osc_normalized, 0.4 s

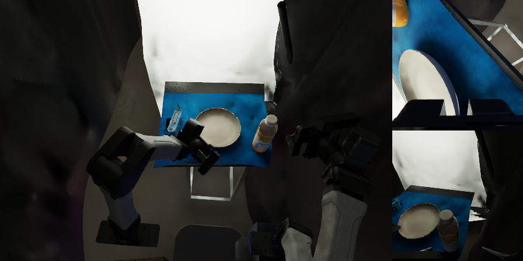R 269 -269 248, 90 25 -36, 26 -97 -1, 74. L 370 37 29, 45 -46 -76, -53 55 -64, 4. Camera -123 27 852, 55 3 -84, 7 -100 1

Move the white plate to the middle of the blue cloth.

[0.000, 0.000, 0.000, 0.000, 0.000, 0.000, -0.99, 0.003, -0.003, 0.005, -0.007, -0.007, -0.002, 0.45]
